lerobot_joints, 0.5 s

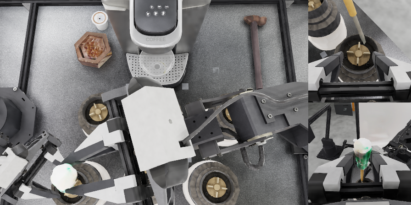R joints 16 4 -18 1 28 -1, -157 101 471, -28 93 -24, 96 28 -1, 24. L joints -35 -39 67 4 7 -4, -170 213 164, -46 -68 -57, -82 57 -1, 50. Camera -163 -2 805, 27 2 -96, 0 -100 -2
{"right_j1.pos": 16.0, "right_j2.pos": 4.0, "right_j3.pos": -18.1, "right_j4.pos": 0.7, "right_j5.pos": 27.6, "right_j6.pos": -0.9, "right_grip.pos": 33, "left_j1.pos": -35.1, "left_j2.pos": -39.2, "left_j3.pos": 66.5, "left_j4.pos": 3.7, "left_j5.pos": 7.5, "left_j6.pos": -4.1, "left_grip.pos": 71}

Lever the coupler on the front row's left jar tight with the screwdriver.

{"right_j1.pos": 15.9, "right_j2.pos": 3.1, "right_j3.pos": -14.3, "right_j4.pos": 1.2, "right_j5.pos": 24.7, "right_j6.pos": -1.3, "right_grip.pos": 0, "left_j1.pos": -35.3, "left_j2.pos": -39.0, "left_j3.pos": 67.0, "left_j4.pos": 3.8, "left_j5.pos": 8.2, "left_j6.pos": -4.2, "left_grip.pos": 70}
